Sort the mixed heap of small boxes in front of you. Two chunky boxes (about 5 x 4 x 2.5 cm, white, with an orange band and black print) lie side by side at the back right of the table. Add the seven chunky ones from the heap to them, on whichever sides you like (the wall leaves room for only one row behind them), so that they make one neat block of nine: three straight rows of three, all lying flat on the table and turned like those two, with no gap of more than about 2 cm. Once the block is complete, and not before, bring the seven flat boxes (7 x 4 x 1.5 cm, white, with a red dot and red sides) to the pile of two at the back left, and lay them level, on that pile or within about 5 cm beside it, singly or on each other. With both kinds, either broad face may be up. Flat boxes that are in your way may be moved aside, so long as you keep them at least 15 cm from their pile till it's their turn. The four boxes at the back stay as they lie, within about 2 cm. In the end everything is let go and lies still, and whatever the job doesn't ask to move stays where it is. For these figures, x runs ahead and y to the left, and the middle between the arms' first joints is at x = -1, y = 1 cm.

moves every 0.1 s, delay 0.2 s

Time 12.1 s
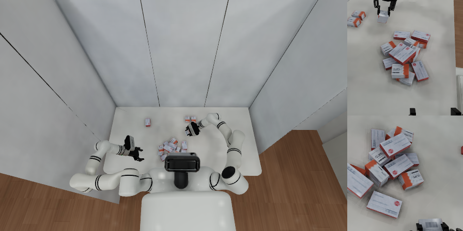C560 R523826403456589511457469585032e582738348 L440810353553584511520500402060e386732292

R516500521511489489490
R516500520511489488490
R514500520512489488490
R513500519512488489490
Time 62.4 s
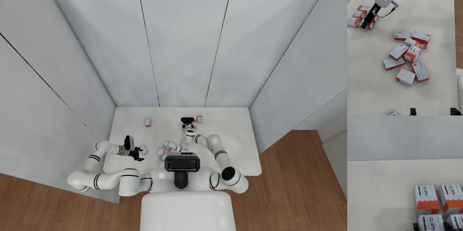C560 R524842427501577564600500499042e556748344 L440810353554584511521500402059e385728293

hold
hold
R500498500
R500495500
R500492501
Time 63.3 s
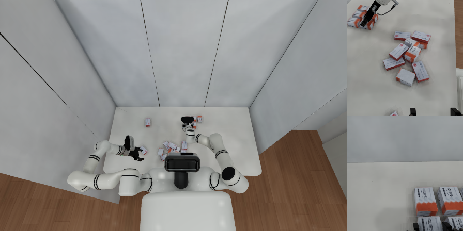C560 R524839427501577564600499499042e559746346 L440810353554584511521500402059e385728293

R503489494496495499500
R508485488493491498500 L507505503499493501495
R510482482491488497500 L515509506498486502495
R514481477490488497500 L518511506498484503500
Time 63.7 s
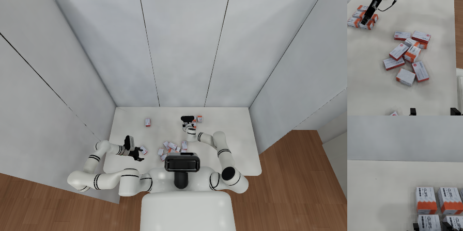C560 R524835423497581559600498509042e566742348 L441810353553584513526499403058e385728293

R515483474490487497500e531470509 L517511506498484503500
R515484472490487497500 L516511506499485503500
R514483472490487496500 L516510507499485502500
R508488483494493498500 L511505506500492501500
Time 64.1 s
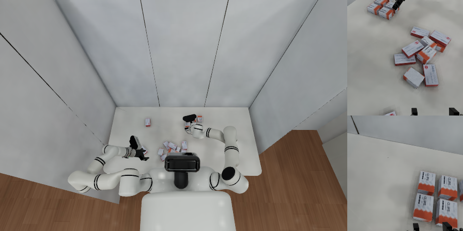C560 R529828409489590542595497532042e579731351 L448816355544587522552495415054e385730293

R509489483494493498500 L511505506500492502500
R509486474492488497500 L512507506499486502500
R507488482494492499500 L511505503500492502500
R508488482496492500500 L509506503500492502500
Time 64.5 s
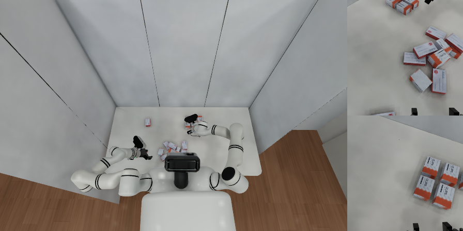C560 R531824401487594532590497544042e585725351 L452818357538589527565495424054e387734294

R509486474496487500500 L511508504498486502500
R508491482498492500500 L510505503499491501500
R509490484502492503500 L510505505500492502500
R509487475505486506500 L511509504498486503500
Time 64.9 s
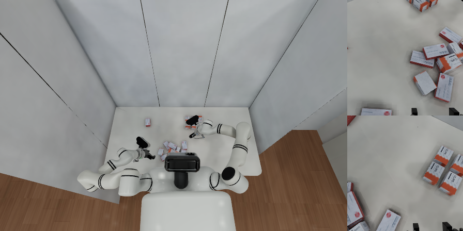C560 R534820393484595525583500556042e592720349 L456820358532590530575496434054e391743296

R510491483504492504500e530497483 L511506503499492501500
R511492485504492504500e528498481 L512506504499491501500
R508489477505486506500 L512510505498485502500
R513490472505486507500 L518511505498486502500
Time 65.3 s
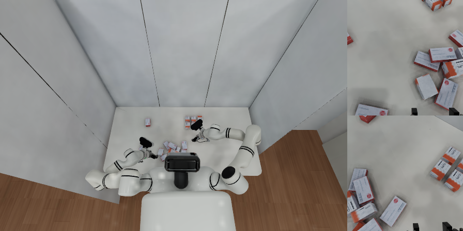C560 R535816384472592527572501569042e604717342 L458824359523592533586496449054e398752299

R512491476505489506500 L515510506499488502500
R510493480504491504500 L512508505499490502500
R508494484503493503500 L510507503499492501500
R507496487502495503500 L509506503499494501500
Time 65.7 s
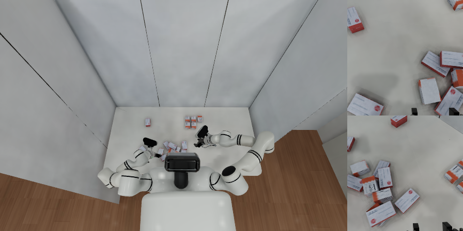C560 R538812374460588527558501582042e614714332 L463828360514593534594498467054e408762303

R505497488501496502500 L507505502499495501500
R504497490501497502500 L506503502500497500500
R502497492501497502500 L505503501500497500500
R503499493501498501500 L504502501
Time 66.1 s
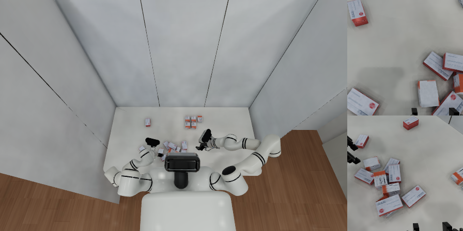C560 R540810369455585527552500586042e618711327 L466830361510594534597499474054e414765305

R502498494501498501500 L504502501500498501500e502499509
R502498494501497501500 L503502502500497501500e500498511
R502498494 L502502502
R502499495500499501500 L501502502500499500500
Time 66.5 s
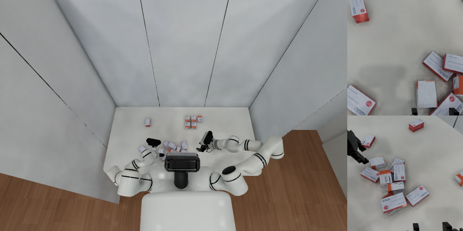C560 R541810366453584526548500588042e619710325 L467831361509594534598499478054e416766307

R501499498 L502501501
L502499501
L502499501
L502499501
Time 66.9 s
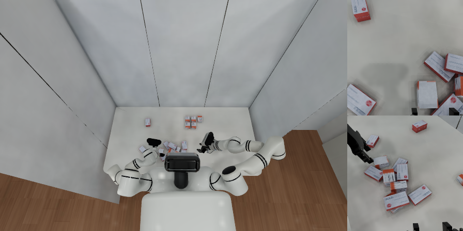C560 R541810365452584525547500588042e620708324 L467832361508594533598499479054e416766308

hold
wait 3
L501509510
L503518519
L505520521
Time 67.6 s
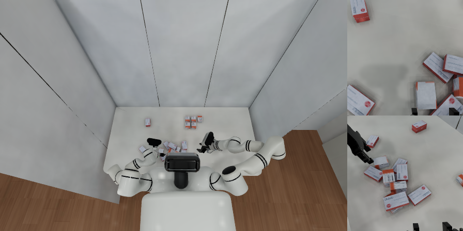C560 R541810365452584526547500588042e620708324 L468833363508594534598499480054e417766309

L506519518
L505517513e502497512
L504515509e500496511
L501510506
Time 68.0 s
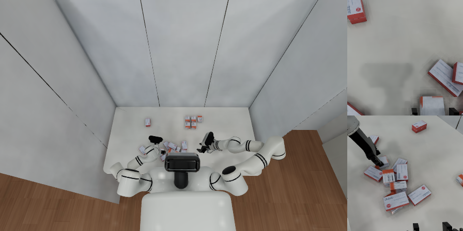C560 R541810365452584526547500588042e620708324 L469841370508594534598499480054e419766312

L500507503
L501504501500500500467
L502501500500501500467
L502500500500501500478
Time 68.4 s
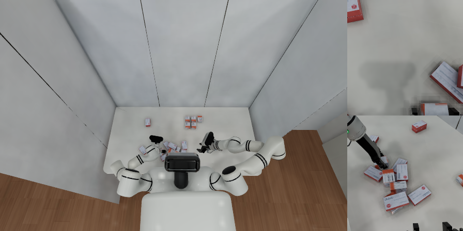C560 R541810365452584526547500588042e620708324 L470844372508594533598499480044e419765314

L501500500500500500485
L500500500500500500485
L500500500500500500485
L500495500
L500490500
L500483500e493492511
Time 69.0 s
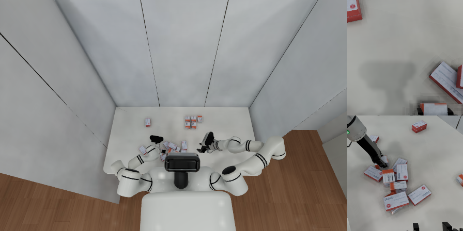C560 R541810365452584526547500588042e620708324 L470844372508594533598499480038e419765315

L499480500e492490513
L498487501
L498496501
hold
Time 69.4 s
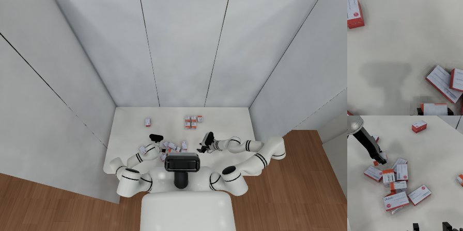C560 R541810365452584526547500588042e620708324 L470837372508594534598499479038e418763318

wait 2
L507488512500496500490
L515476524500492500490
L523474530501492500490
L521480527500492500490
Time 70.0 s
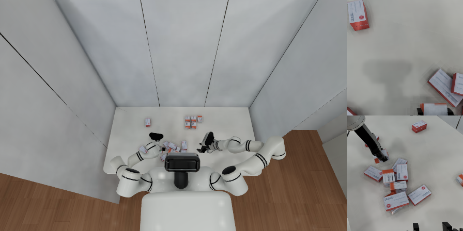C560 R541810365452584526547500588042e620708324 L472833376506594534599499486038e421762322

L517486521500493500490
L517492523500492500490
L519496527500491500490e527485527
L518496523500493500490e521484524
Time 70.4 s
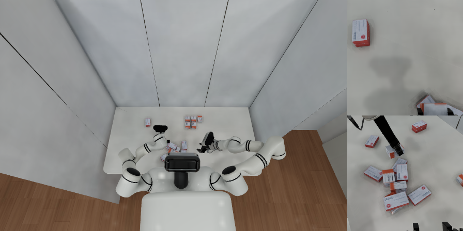C560 R541810365452584526547500588042e620708324 L479827386501594534600500498038e433759333

L518503523501494500490
L518511526500491500490
L517510521500494500490
L517512519501494499490
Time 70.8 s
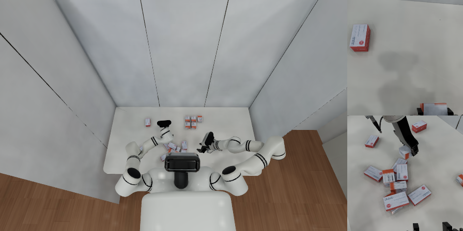C560 R541810365452584526547500588042e620708324 L485829396496594533599500511038e443755340

L514518518501493500490e525486511
L512515514500495500490e522485510
L511511511500497500490
L508513508500496500490
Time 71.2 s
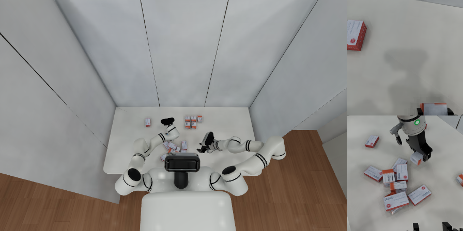C560 R541810365452584526547500588042e620708324 L490835403493594533598500520038e454751343

L508512506
L507509505501498499490
L505507503
L503506501e507493503
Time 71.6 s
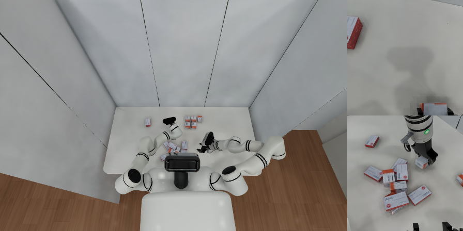C560 R541810365452584526547500588042e620708324 L492840406491594533597500525038e461748343

L502506501e506493503
L501505502
L501505501
L502506499
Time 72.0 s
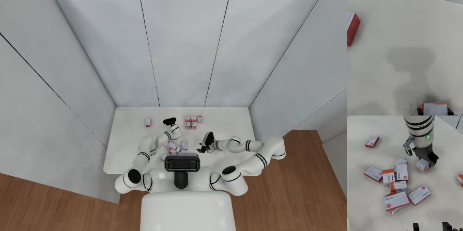C560 R541810365452584526547500588042e620708324 L493842406491594533597500526038e463747344

L502505500
L502503500
L502501500
hold
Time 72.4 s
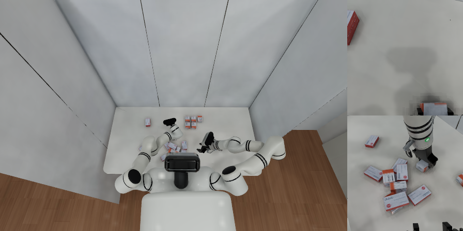C560 R541810365452584526547500588042e620708324 L493844406491594533597500525038e465747343

hold
hold
L501501500500500500514
L501501499500500500513
L501500499500500500511
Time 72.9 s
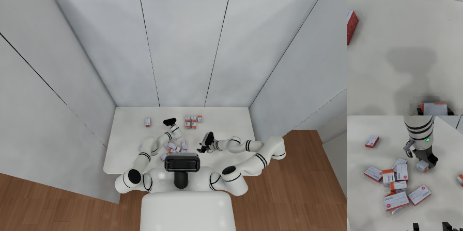C560 R541810365452584526547500588042e620708324 L493844406491594533597500525039e465747343

hold
L497500500
hold
hold
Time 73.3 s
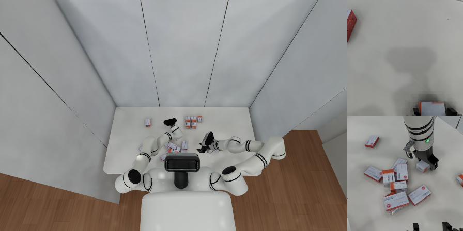C560 R541810365452584526547500588042e620708324 L493844406492594533597500525049e465747343

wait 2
L500494500
L500489501
L499487501
L499487500
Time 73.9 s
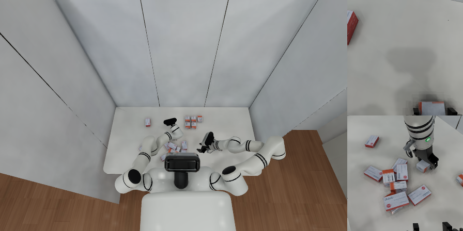C560 R541810365452584526547500588042e620708324 L494842406492594534597500525049e464746344

L497489498500503500500
L495492496500505500500
L490490492501509499500e463499506
L489486490502513499500e454497505
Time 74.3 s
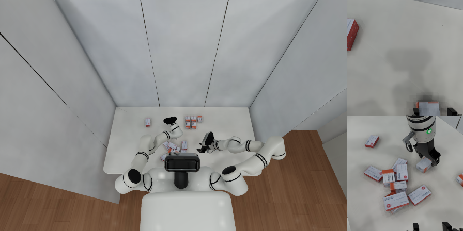C560 R541810365452584526547500588042e620708324 L493837405493594534598499522049e456746345

L481488485501516499500
L480490483502517499500
Re502504497 L477492481502516499500
Re502504497 L478491481502517499500
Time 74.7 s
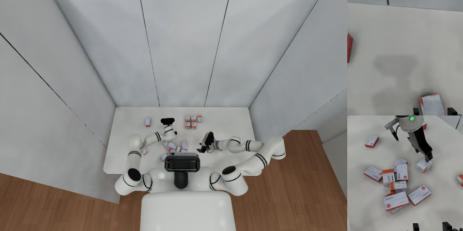C560 R541809365452584526547500588042e620708323 L488831399505592538600497495049e436745345

R500502498 L477490480502517499500
L476489477502517498500
L474489475502516498500
L473489475502515499500
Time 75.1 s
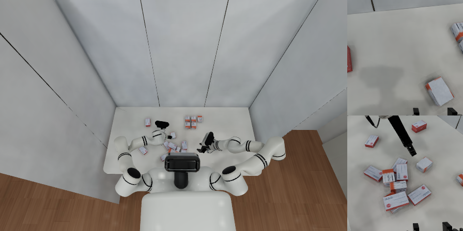C560 R541810365452584526547500588042e620709323 L480827392515591539596496472049e419743340

L481493482501510499500
L482493482501511499500
L481490478501516498500
R487503507500506500517 L477491478501515498500
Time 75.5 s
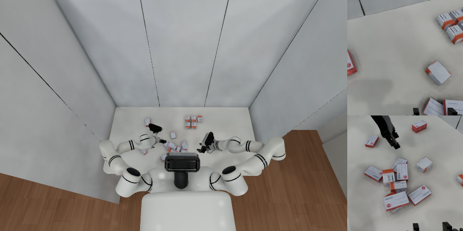C560 R541810365452584526547500588042e620711323 L472823384524590537588496454049e404736332

R475507514500512500517 L480491481502513498500e475478474
R471507512501509500512 L485493484501510499500e482483479
R472510511500510499500 L485492484501510498500
R469511513499513499500 L484490483502513498500
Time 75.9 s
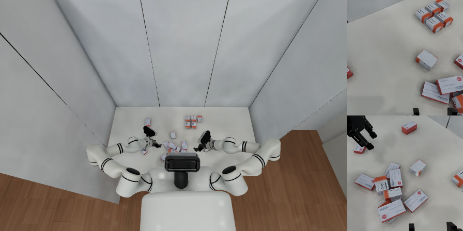C560 R535812370456584531559500581057e616721326 L463819377532589533577496436049e393727324

R471508511500510500500 L484493484501509499500
R471508511500510500500 L484493485501509498500
R471511514500513499500 L483491481501513498500
R472508511500510500500 L483493486500508499500
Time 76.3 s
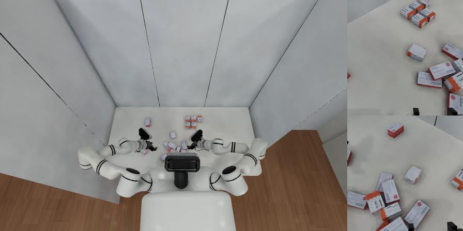C560 R525816375464585538573500569058e606736333 L458816370540587529562497422049e388717318

R472510510500510500500 L485493487500508498500
R472513514500514500500 L483492483502512498500
R474510509500510500500 L484495484500507498500
R474511508499509500500 L486497483499508498500
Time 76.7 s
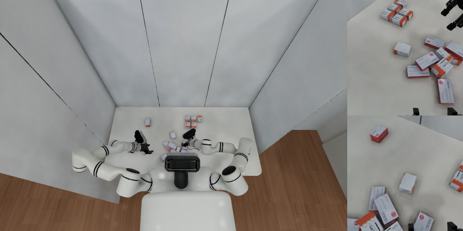C560 R515821381473586544585500553058e591746337 L451813364546586523547499412049e385711311

R475513512499512500500 L486495484500511498500
R473512510500511500500 L487496484500509498500
R477510507500508500500 L491497487500507498500
R482508506500506500500 L493498490500505499500
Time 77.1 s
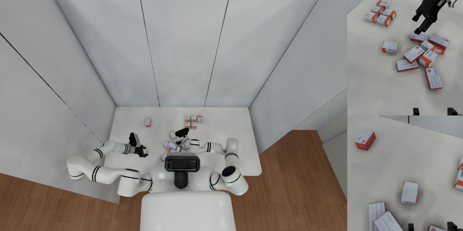C560 R507827386480586546592500539058e576752339 L444811358550585517533499406049e384712304

R485507505500505500500 L495498493500504499500
R488505504500504500500e482492508 L496498495500504499500
R489504503500503500500e486489510 L496499496500503499500
R492502505 L498499496500503499500
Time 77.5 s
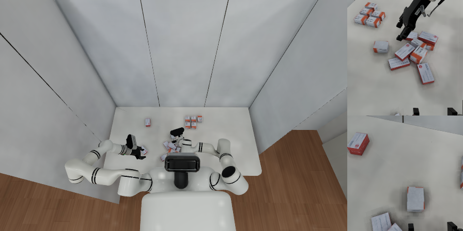C560 R501830388484587547595501530058e566753340 L442810355552584513526499403049e383712301

R494502503501502500500 L499499497
R494503502 L499499498501502499500
R494502502500502500500e489491507 L498499497
R494502503e489488508 L498499497500502500500
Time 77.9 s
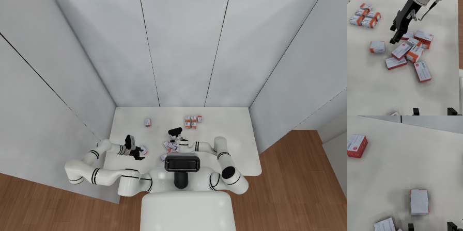C560 R499832389486587548596500527058e562751343 L440810354553584512522500402049e383713300

R495500504500501500500 L500499498
R498500503
R498499500
hold
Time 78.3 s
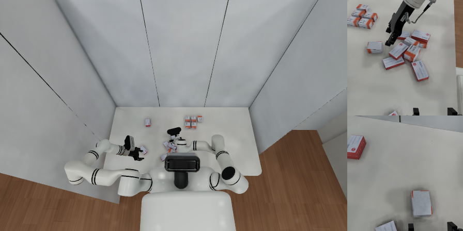C560 R498832390487587548597500525058e559749344 L440810353553584511520500402049e383713300

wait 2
R496506511
R492513522
R491516524501501499500
R489515519
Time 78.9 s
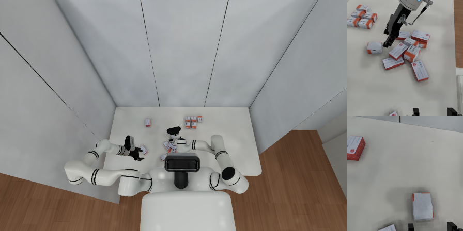C560 R497835395488587548597500525058e556749344 L440810353553584511520500402049e383713300

R490515513e481494499
R493514509e484494500
R495509506
R496506503
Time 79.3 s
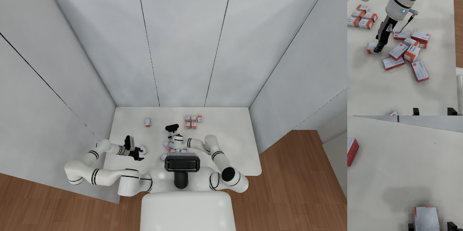C560 R495841402489587549597499524058e549748343 L440810353553584511520500402049e383713300

R498504501500499500464
R499501500500500501464
R499500500500500501473
R501500500500500500484
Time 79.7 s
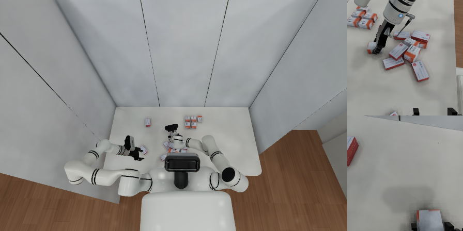C560 R493843403488587549597499525038e547747342 L440810353553584511520500402049e383713300

R501501501500500499484
R501501501500500499484
R500495500
R500490499
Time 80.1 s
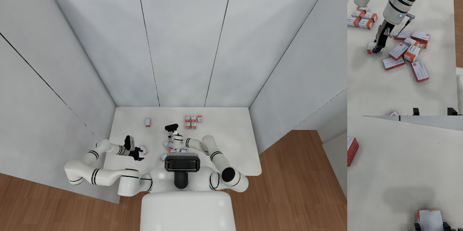C560 R494843403489587549597499524038e547747343 L440810353553584511520500402049e383713300

R501483501
R502479502e507484513
R501486503e504486510
R502494504
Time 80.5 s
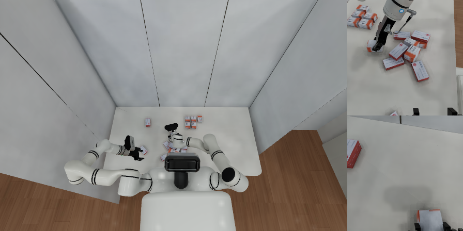C560 R493837402488587548597500524038e549745345 L440810353553584511520500402049e383713300

R501499502
hold
hold
R513495507500502500490
